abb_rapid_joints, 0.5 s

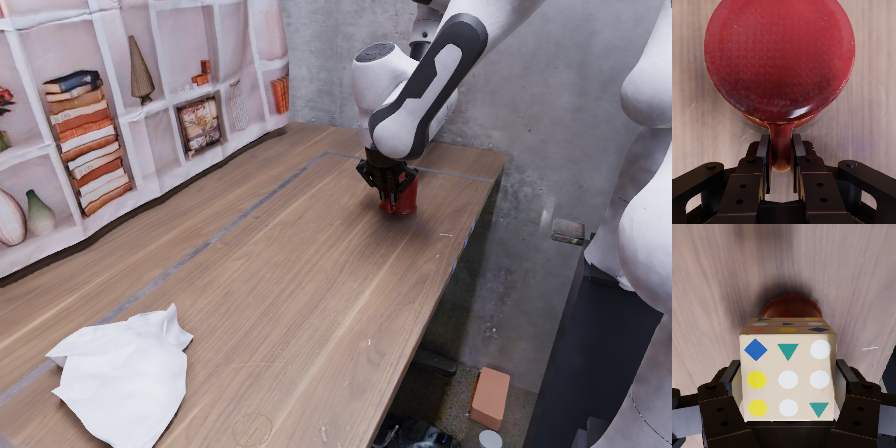R joints -32 6 6 -127 28 117 3, 470 -379 190, 0 48 -88, -100 1 0, 53. L joints -55 33 12 -111 -44 149 38, 465 -218 64, -2 -33 -94, -100 2 1, 12. Camera 178 663 516, 37 -79 -49, -91 -42 0
T_ROB_R: MoveAbsJ [-31.7,5.7,6.0,-127.1,28.1,116.6,3.2], vmax, fine, tool0;
T_ROB_R: g_MoveTo 52.9;
T_ROB_L: MoveAbsJ [-55.0,33.1,12.2,-111.1,-43.7,149.4,37.6], vmax, fine, tool0;
T_ROB_L: g_MoveTo 12.1;

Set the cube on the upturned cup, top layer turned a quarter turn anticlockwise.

T_ROB_R: MoveAbsJ [-31.9,4.9,6.3,-126.6,29.0,114.2,3.5], vmax, fine, tool0;
T_ROB_R: g_MoveTo 13.1;
T_ROB_L: MoveAbsJ [-54.5,35.1,11.3,-109.5,-45.9,151.0,38.2], vmax, fine, tool0;
T_ROB_L: g_MoveTo 52.0;
